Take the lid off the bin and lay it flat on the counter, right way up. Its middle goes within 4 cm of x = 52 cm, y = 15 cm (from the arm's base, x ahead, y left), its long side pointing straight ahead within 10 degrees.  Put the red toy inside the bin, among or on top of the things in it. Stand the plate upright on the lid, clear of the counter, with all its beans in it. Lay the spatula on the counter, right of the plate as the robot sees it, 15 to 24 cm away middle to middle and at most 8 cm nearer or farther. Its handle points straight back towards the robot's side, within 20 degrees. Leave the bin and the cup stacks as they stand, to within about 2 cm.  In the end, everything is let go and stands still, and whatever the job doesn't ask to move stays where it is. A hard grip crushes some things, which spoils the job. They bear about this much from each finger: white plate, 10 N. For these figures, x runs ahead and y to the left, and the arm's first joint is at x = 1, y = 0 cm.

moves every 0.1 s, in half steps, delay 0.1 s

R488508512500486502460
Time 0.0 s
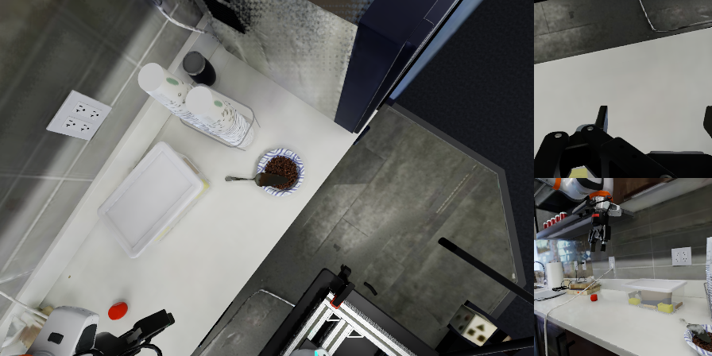C578 R422610178507598479424491436088e498536105

R478518524502472504460
R463526537504458506460
R453532549504450506469
R449532557506446506479
R447530563506444506489
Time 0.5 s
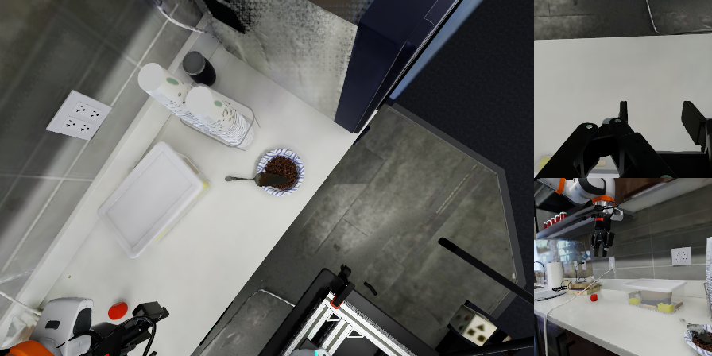C578 R416615182507598481443489418044e493536109

R449528565506444506500
R449528567508442506500
R449528567508442506500
R449526565508442506500
R449526565508442506500
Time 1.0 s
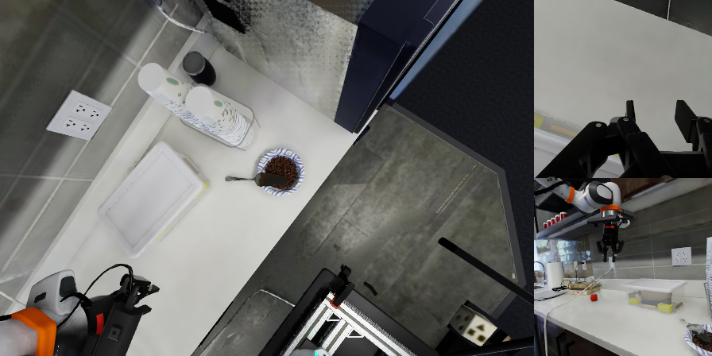C578 R407622191508599486476489404043e485537115

R449526565508442506500
R449526567508442506500
R449528567508442506500
R449528567508442506500
R447528567508442506500
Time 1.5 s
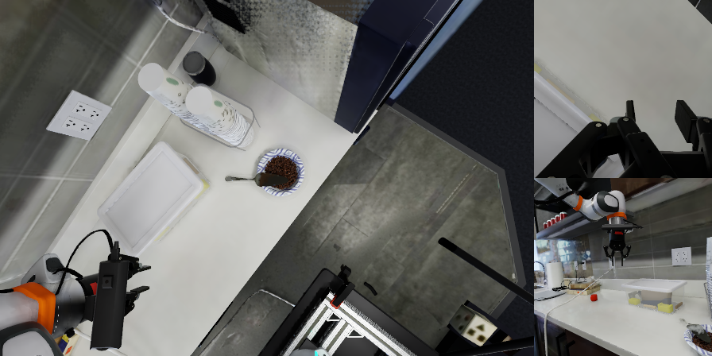C578 R399627199507599491507490401043e478539121

R447528567508442506500
R447526565508442508500
R445526565508442508500
R447526563508444508500
R459516551506460506500
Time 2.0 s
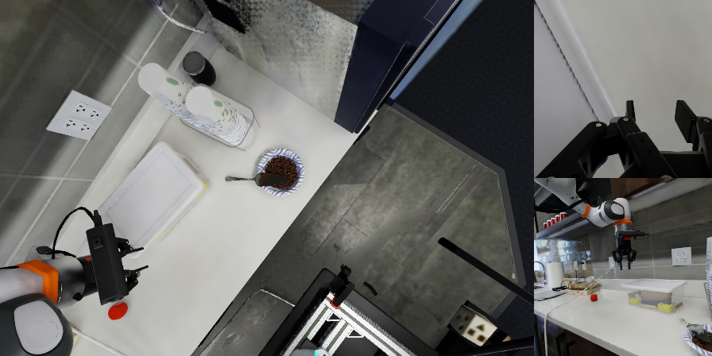C578 R390634209505600496544494411043e470542127

R461514547504464506500
R463512543504466506500
R465510543504466506500
R469508537504472506500
R469508533502476506500
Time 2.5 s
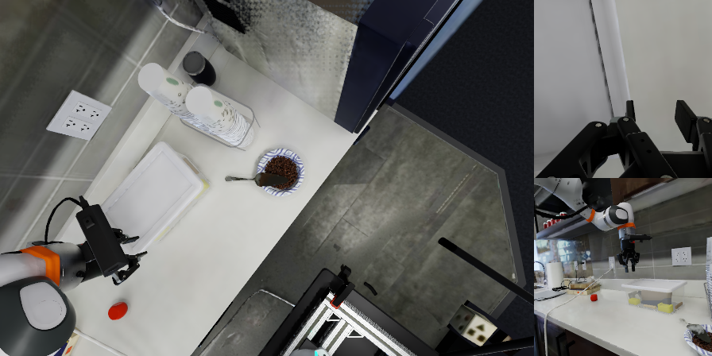C578 R386638214504600498561496421043e466545130

R471506529502480506500
R471504525502482506500
R471504525502482508500
R472504523502482508500
R474504523502484508500
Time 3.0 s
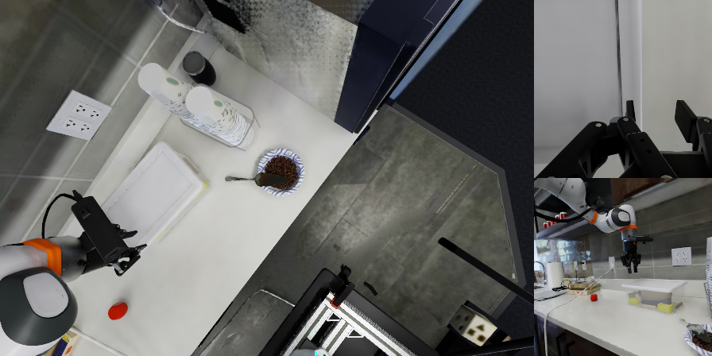C578 R384639217503600500569498428043e464547132

R476500517500488506500
R480498514500492506500
R482496512500496506500
R484496510500496506500
R484494510500498506500
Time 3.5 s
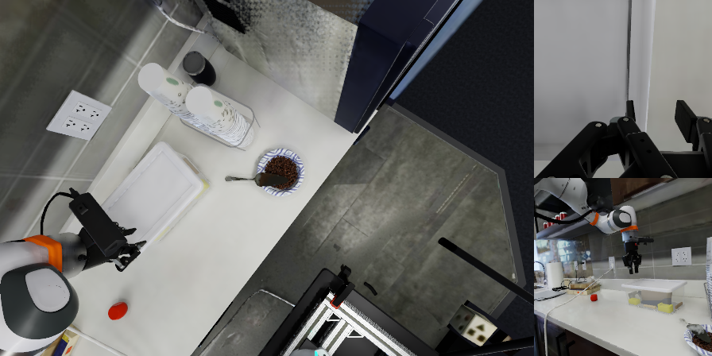C578 R383640218503600500571498430043e463547133

R484494510500498506500
R486496508
R492498506
R496500502
R498502500
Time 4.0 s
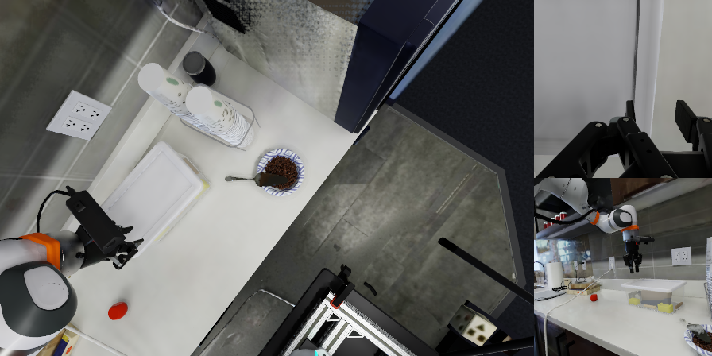C578 R381639219500600500572500430043e463548134

hold
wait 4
R516520514
R531542529
R533544529
R541560531500502500500
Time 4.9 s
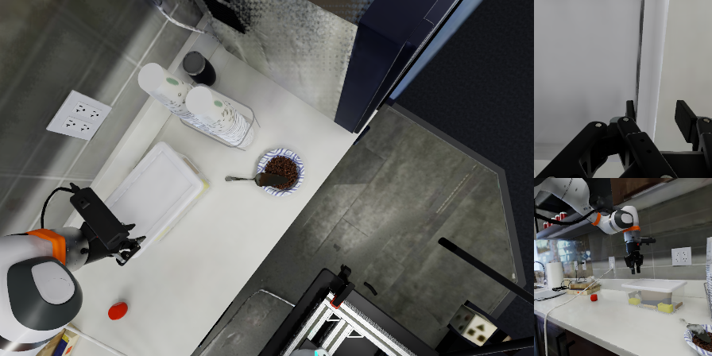C578 R384644223500600500572500430043e462549136

R543566531
R539560525500502500500
R532558515
R522554506
R512544498
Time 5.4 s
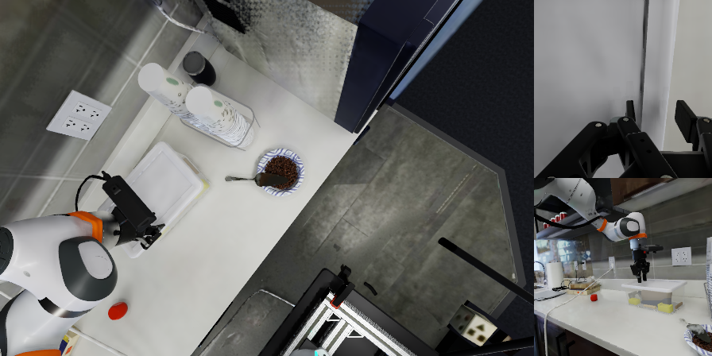C578 R389655228500600500571500429043e461551139

R508536494
R508522494
R508512494
R508504494
R508502494
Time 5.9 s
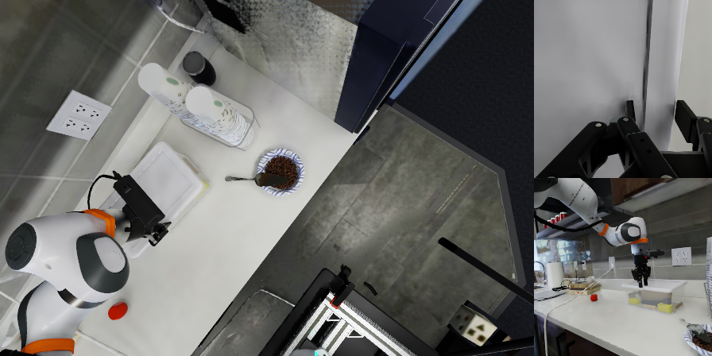C578 R389658228500600500571500429043e460552140

R508502494
R508500494
R506500494500500500460
R504500494500500500460
R504500492500500500460
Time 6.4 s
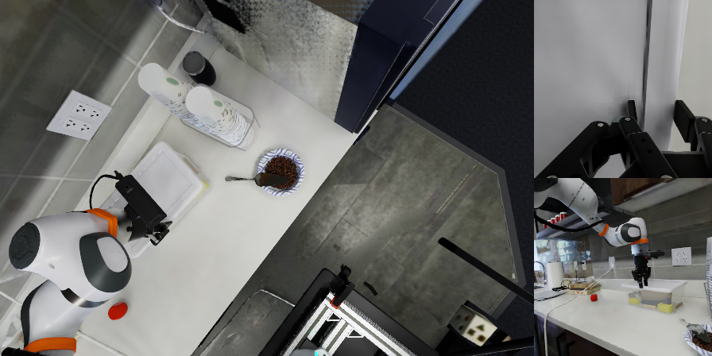C578 R390659228500600500571500429029e461552140

R502502492500500498470
R500502494500500498472
R500502494500500498472
R500484494500500498472
R500464494
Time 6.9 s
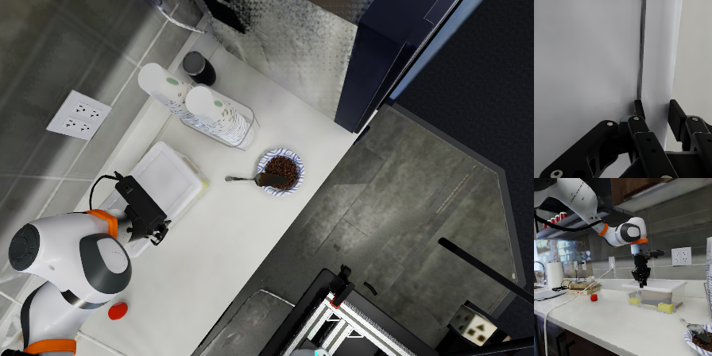C578 R390659228500600500571500429028e461551139

R502448496
R504434496
R504444496
R504458500
R504476502
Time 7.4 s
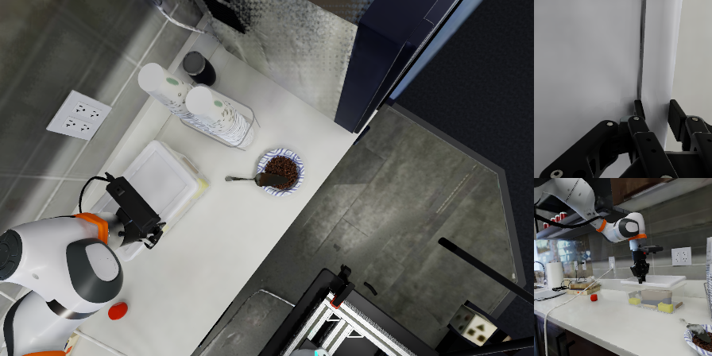C578 R389651227498600501571502430028e463549138

R504486502
R504490504
R502490504
R502490506
R500492506
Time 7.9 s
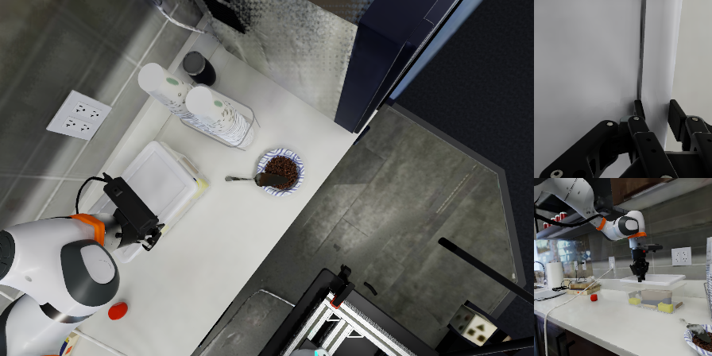C578 R390650226499600500571500430028e463549137

R500498506
R500502506
R500506506
R500506504
R500504502
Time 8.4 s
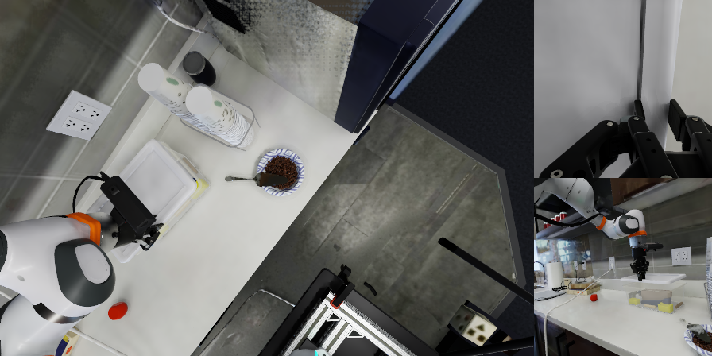C578 R390650227500600500571500429028e463549137

R498502502
hold
hold
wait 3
R491500472500512502490
R483498444500524502490
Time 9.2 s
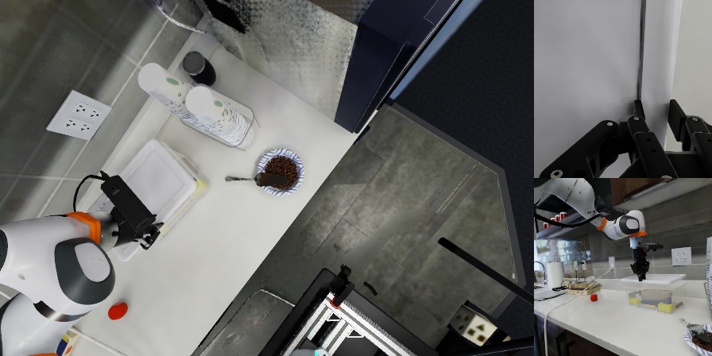C578 R389650226501600500568500427028e462549137

R474498417500534502490
R474496399500538502490
R482494406502534502490
R486494406502534502490
R486494408504536504490
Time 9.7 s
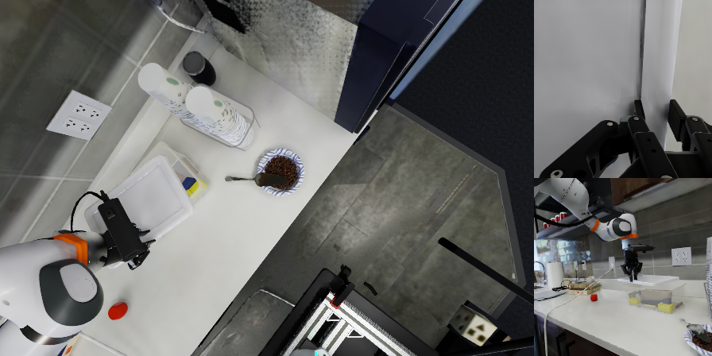C578 R382650211502600499550498413028e463547132

R488496416504534504490
R486496412504534504490
R486496408504536504490
R488496416504534506490
R486496412504536506490
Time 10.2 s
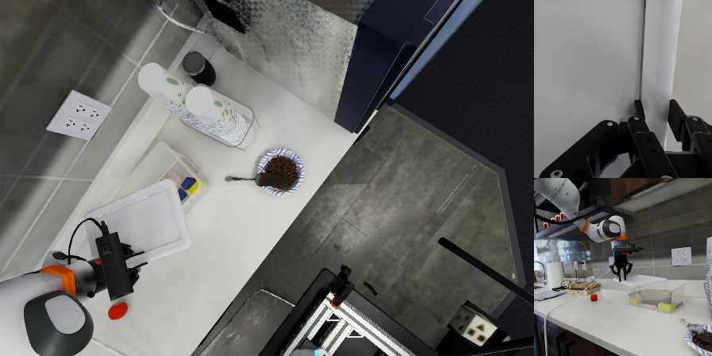C578 R377650196502600499529498404028e465544126

R486496410504536506490
R488496416504534504490
R486496414504534504490
R484496410504536504490
R486498418504534504490
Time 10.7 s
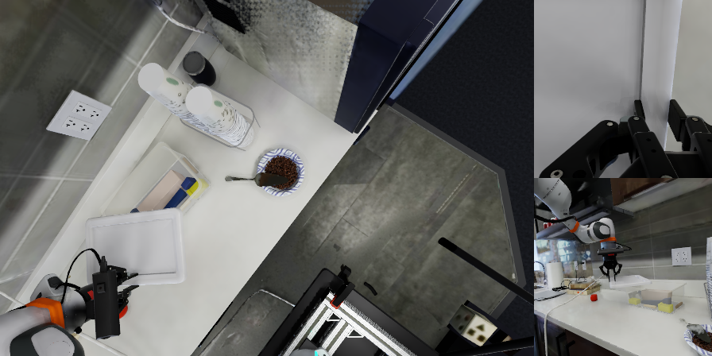C578 R372649180502600499506498400028e466542121

R486498416504534504490
R486498414504536504490
R488498422504534506490
R486498418504536506490
R486498414504536504490
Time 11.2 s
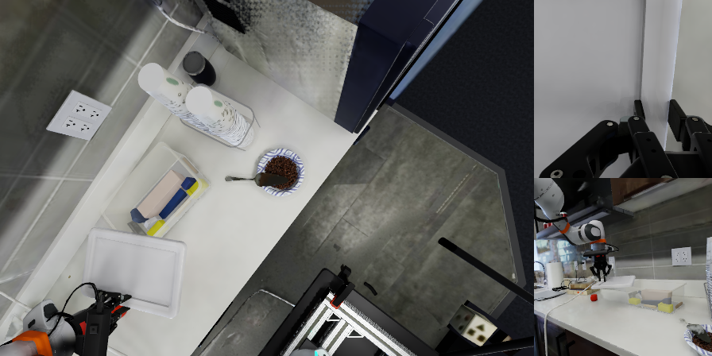C578 R367649166502600499485499401028e467541118

R488498422504534504490
R486498418504534504490
R486498416504536504490
R488500424504534504490
R488506422502536504490
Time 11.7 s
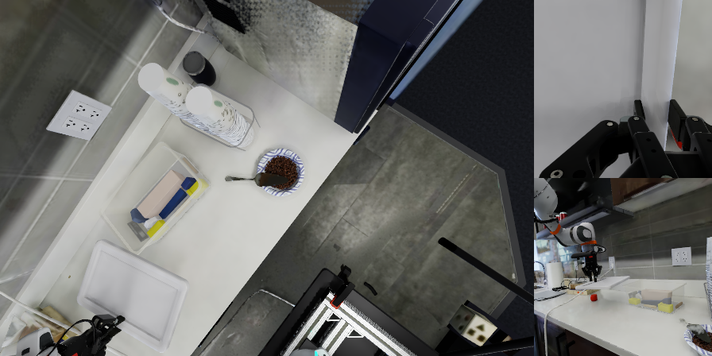C578 R361649149502600499460500408028e467541115

R486510418502538504490
R491510438502530504490
R489526438502526504490
R487540438502526504490
R483554432502526504490
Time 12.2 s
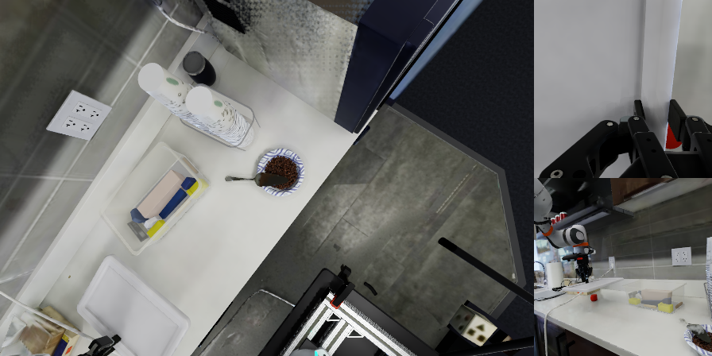C578 R358650137502600499444500417028e466541113

R489546448502518504490
R493564468502514502490
R496578490502510502490
R496594502502510502490
R500604512502506502490
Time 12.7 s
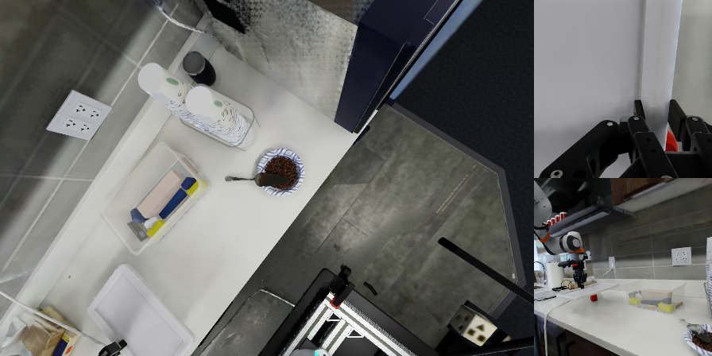C578 R356661131502600500436501423028e461543113

R502602520
R505590524
R505574524
R506548518
R506538512
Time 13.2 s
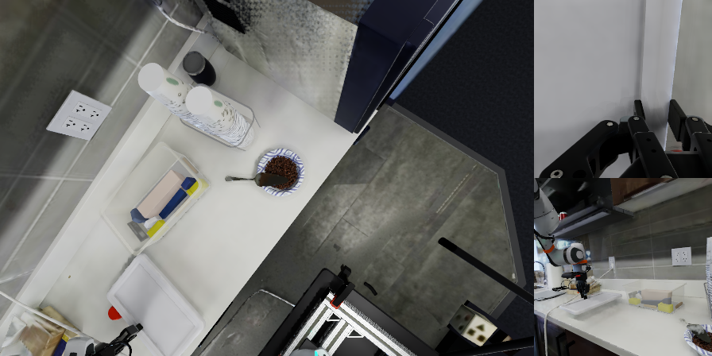C578 R355678134502600500435501424028e453547116

R506532506
R506532504
R506530504
R508530504
R508528504
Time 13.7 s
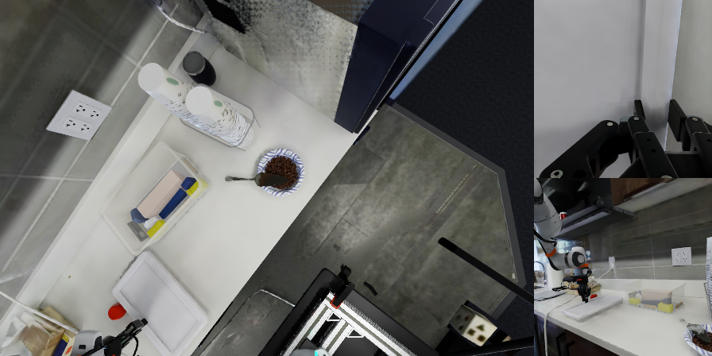C578 R355682134502600500435501424028e450549117

R508526504
R508524504
R508518504
R508512504
R508506504
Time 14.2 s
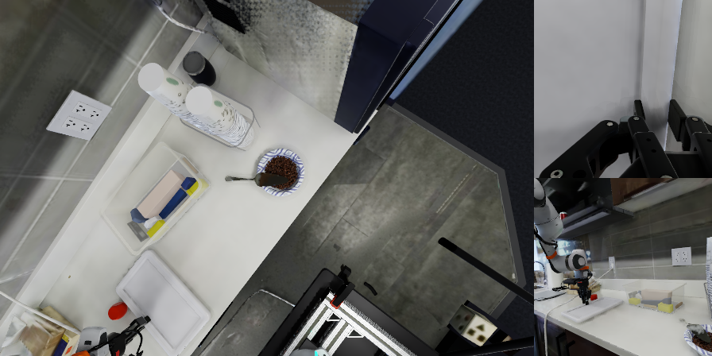C578 R355686134502600500435501424028e448550117

R508504504
R510504502500500504516
R508504502500500502516
R508502500500500502516
R506500498500500500509
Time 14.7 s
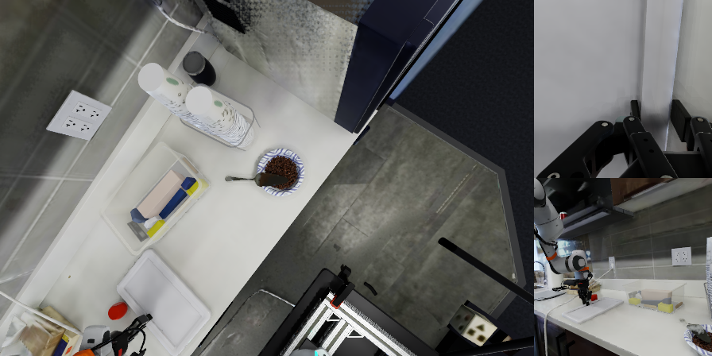C578 R356687135500600500435500424044e448550117

R504498498
R504498498
R504498496
R504498496
R504498498
R504498498
R502498498
R502498498
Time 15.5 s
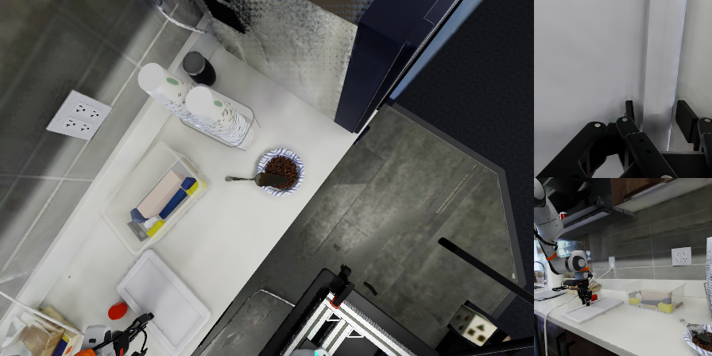C578 R356687135501600500435501424045e449550117

hold
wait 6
R496470500
R492440500
R486432502500486500539
R480436504500470498539
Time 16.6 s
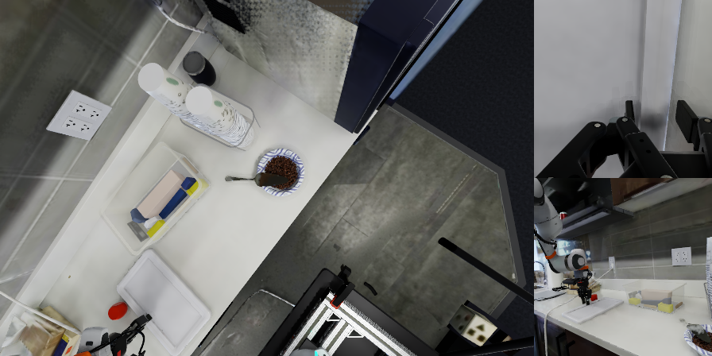C578 R355682135499600501435500424047e451549117

R472454507498456498536
R466472509498448496526
R460484513498444496516
R454490513498442496507
R448494511498442496500
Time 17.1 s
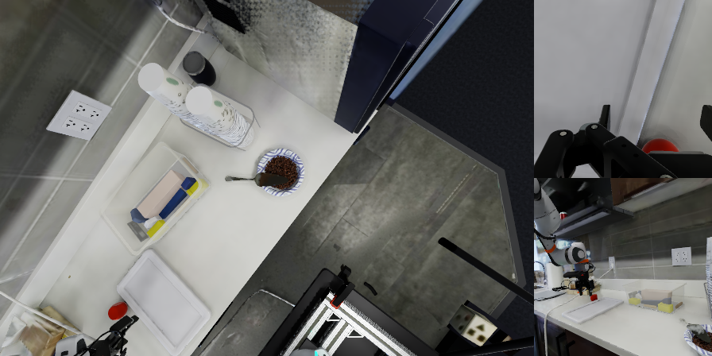C578 R350673136498600501463500407083e452548117

R446498511498442494500
R444498511498442494500
R442498511498440494500
R442498513498440496500
R442498513498440496500
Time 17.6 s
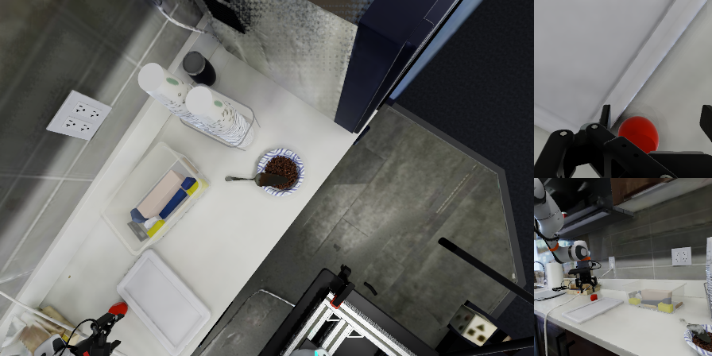C578 R343670138499600501494501400083e449550119

R442498513498442496500
R444498511498442496500
R454502507496458496500
R458504507496462496500
R462504507496464496500
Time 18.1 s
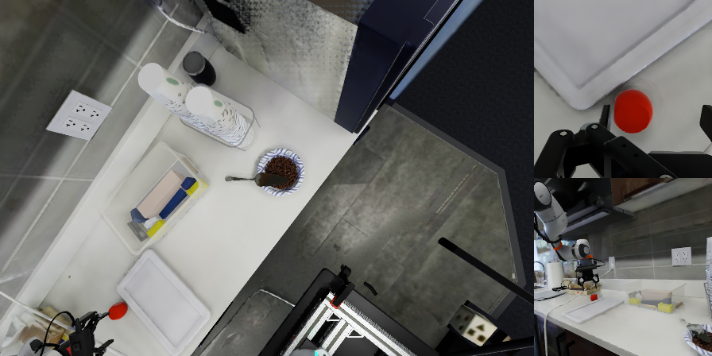C578 R336668139498600501523502403083e446553121

R462504507498464496500
R466506505498470496500
R468506503498472496500
R468506503496472496500
R468506503496470496500
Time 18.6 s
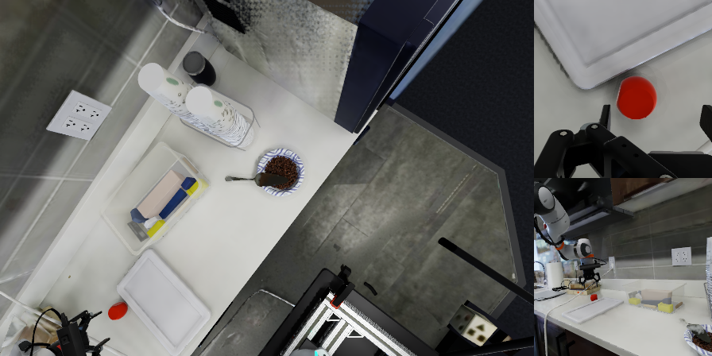C578 R332666140499600501541502409083e443555123

R470506505496472496500
R474508503498480496500
R480510502498486496500
R484512500498490496500
R486512500496492498500
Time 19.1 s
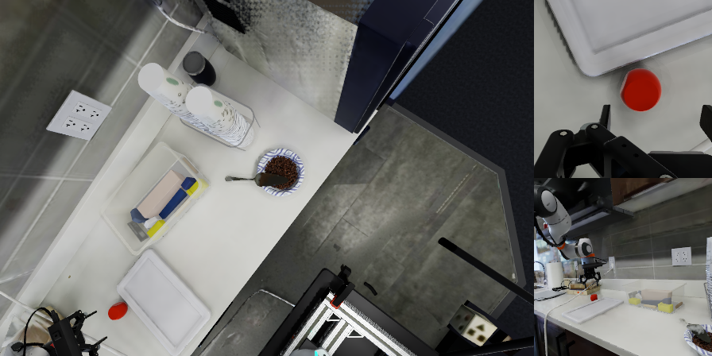C578 R330666141499600502547502412083e442557124

R486512500496494498500
R488510500496494498500
R488510498496496498500
R490508498
R494504496
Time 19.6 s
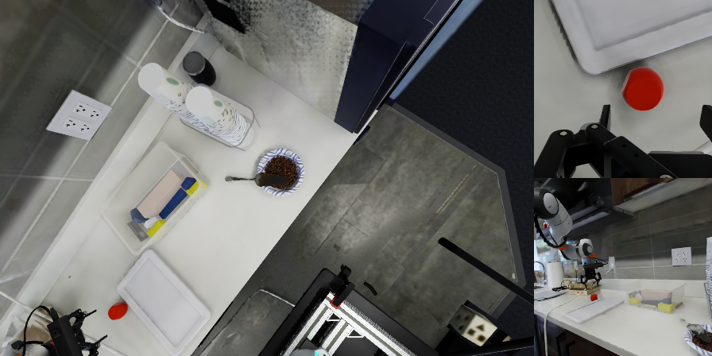C578 R329667141500600501550501413083e441558124

R498500496
R500498496
R502496496
R502496496
R504498496
R504498496
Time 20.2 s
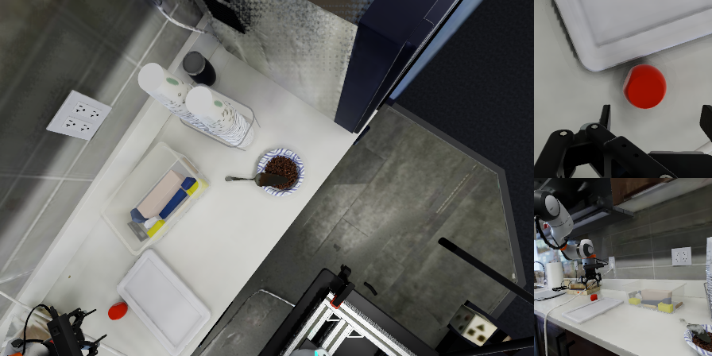C578 R328667141500600500550500413083e440559125

R504498498
R504498498
R504498500
R504498500
R504520502
R504542504
R502572506
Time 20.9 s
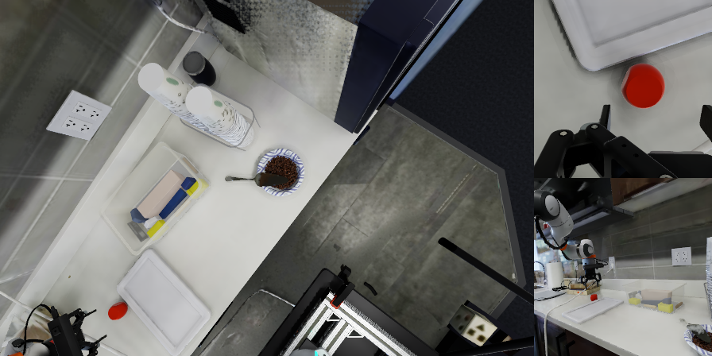C578 R329668140501600499550499413083e439560125

R498594510
R492586512
R488578512
R488566512506498504500
R486552512506498504500
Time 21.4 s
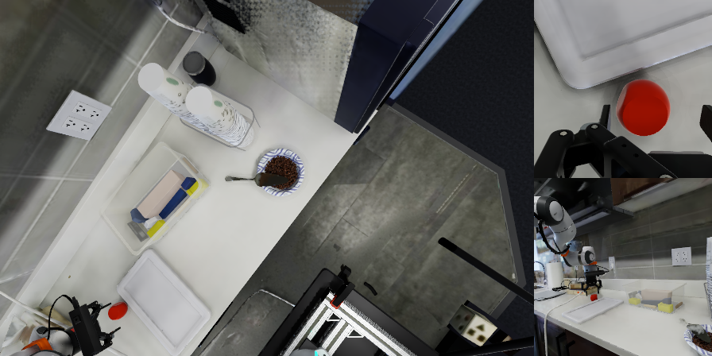C578 R330681140502600497549496413083e436564127

R488546512506498504500
R486532512508498504500
R486522512508498506500
R486514514508498506500
R486512514508498506500
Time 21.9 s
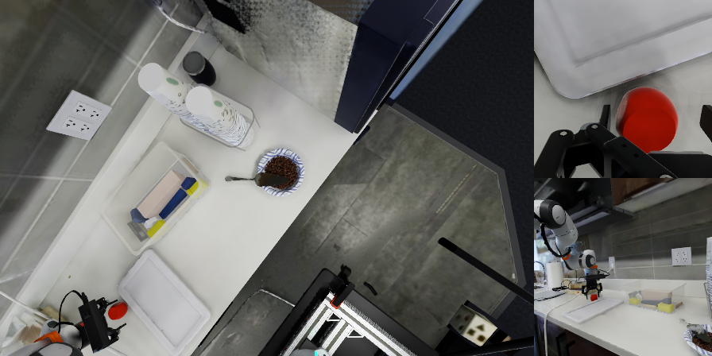C578 R330686140502600496549496413083e434566127

R488512514508498504500
R490512512508496504500
R492510510508498502460
R494506504506498502460
R496502502502500502460
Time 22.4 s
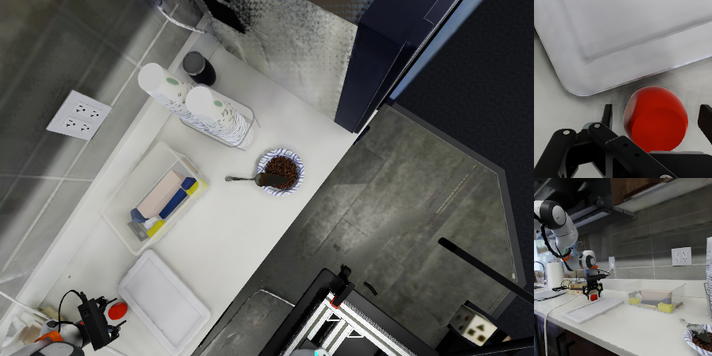C578 R329687142501600500551499414070e434566127

R498498500502502500460
R500498502500504500460
R502498502500504500460
R502498502500504500460
R502498502500502500460
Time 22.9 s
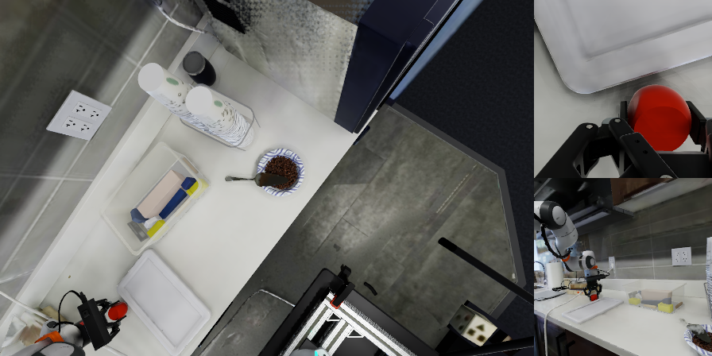C578 R328687142500600500551500414055e434566127

R502474500
R502450500
R502428500
R504412500
R510430496
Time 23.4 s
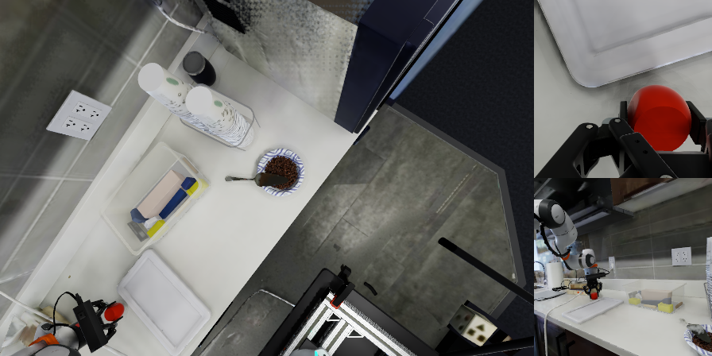C578 R327681143498600501550502414055e435565127

R512452492
R512476488496502494490
R512490486494500494490
R512492486494500494490
R506492488
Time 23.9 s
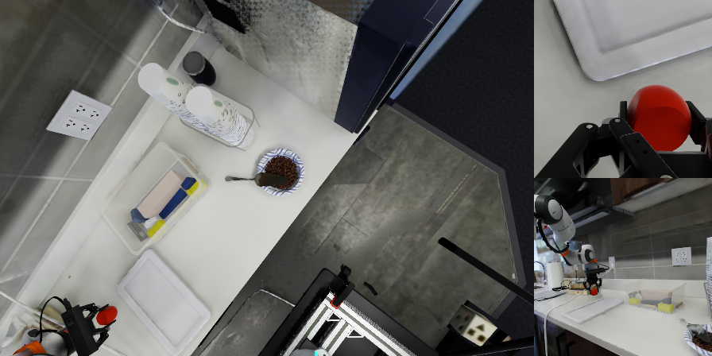C578 R328676143500600502550502414055e437562126

R502490492
R500492496
R500494500
hold
hold
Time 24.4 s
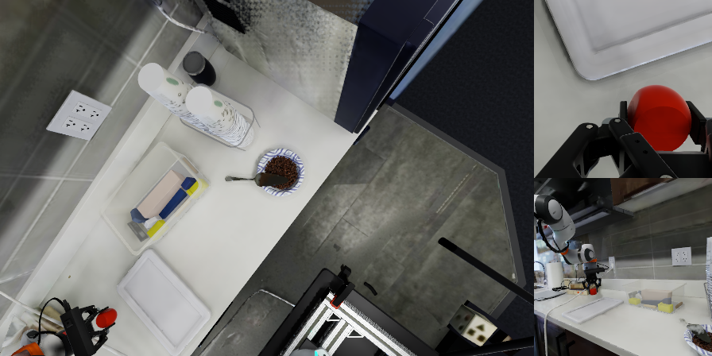C578 R328675142501600500549500413055e437562126

hold
hold
hold
hold
hold
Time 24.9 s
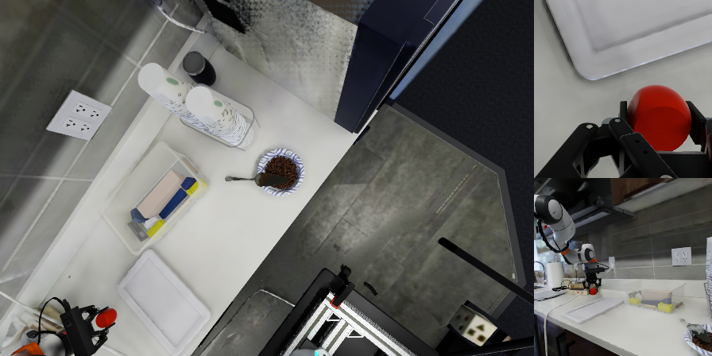C578 R328675142501600500550499413055e438562126

R516488522500510500490
R529476547500520500490
R529476545502520500490
R539468557502526500490
R545466559502530500490
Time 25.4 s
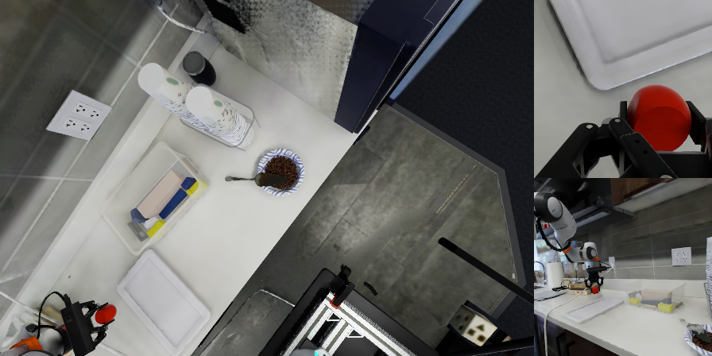C578 R331672148500600499544499410055e440560127

R553462565502534500490
R545472551504528500490
R547470553504528498490
R549468553502532498490
R553464563502534498490
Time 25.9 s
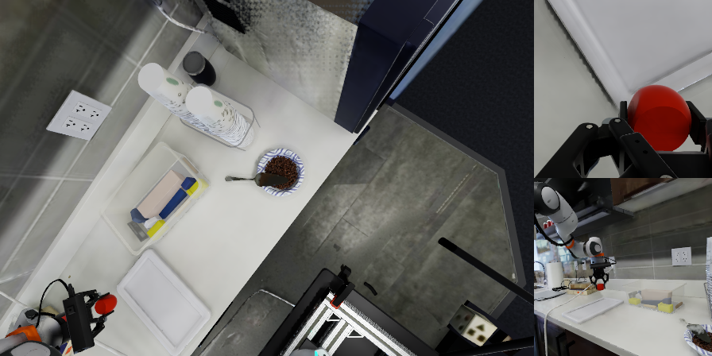C578 R338665161500600499527499404055e445556129

R543474549502528500490
R545472553502528500490
R547470555502532500490
R551466563502536498490
R541474549502528498490
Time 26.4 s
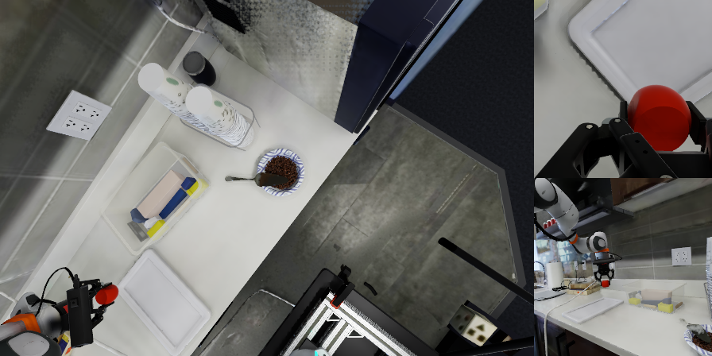C578 R344659171500600499513499401055e449553129

R541472551502528498490
R543470555502532500490
R547466563502536500490
R539474549502528500490
R541476555502530498490
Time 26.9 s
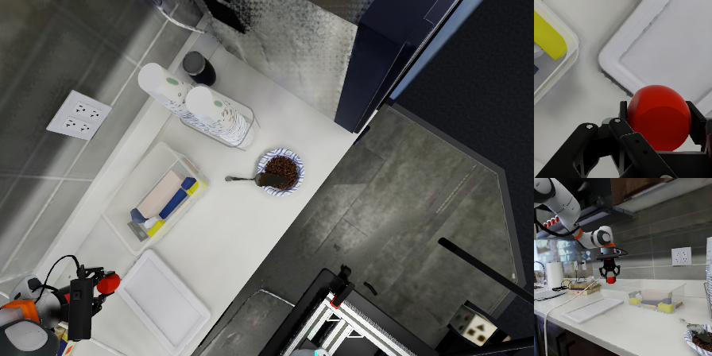C578 R352653183500600499495499400055e454551130

R543480559502532498490
R547478569502536498490
R535484553502528500490
R535486559502530500490
R537488563502534500490
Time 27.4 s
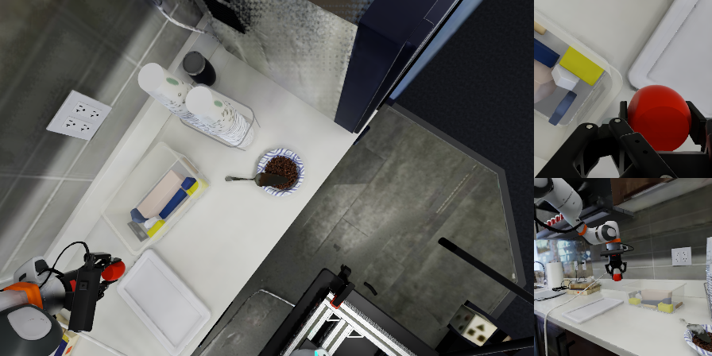C578 R359649194500600500479500402055e457550132

R541490569502538498490
R544494579500540498490
R546496583500540500490
R542498583502540500490
R542502585502540498490
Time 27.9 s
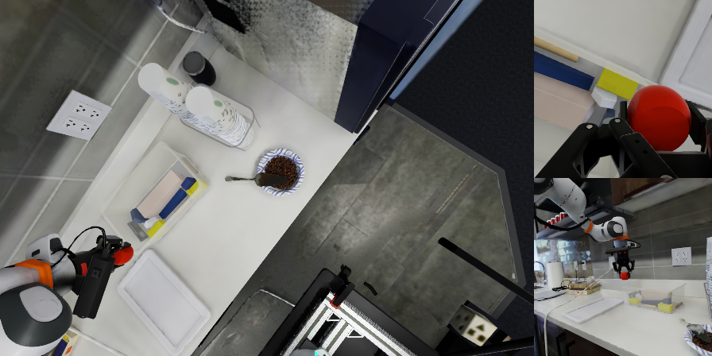C578 R368647207500600499461499408055e459550134

R540504587502542498490
R536508585500540498490
R534514589500542498490
R534522591500544498490
R528524581502540498490
